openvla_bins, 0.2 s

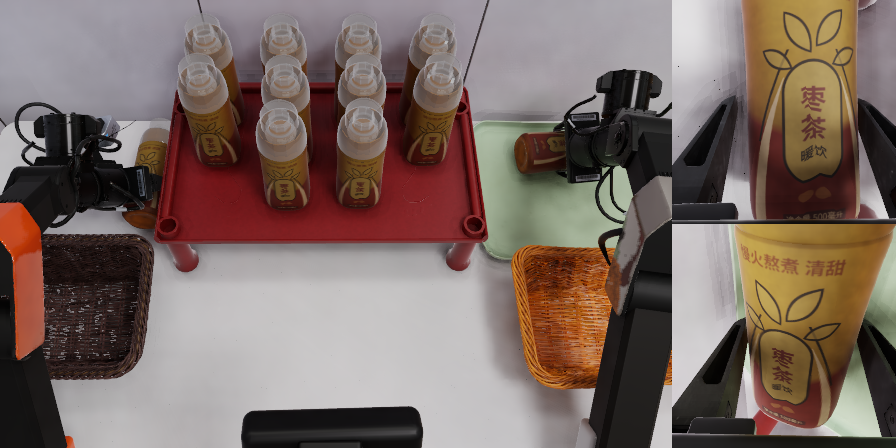R 373 -122 990, -11 -8 99, 9 99 9, 65. L -304 -61 956, 28 -8 96, 95 -10 -29, 70. Camera 862, 1 -46 -89

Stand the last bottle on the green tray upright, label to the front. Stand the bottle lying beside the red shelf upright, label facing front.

129 129 127 127 129 129 132 129 128 131 129 130 128 133
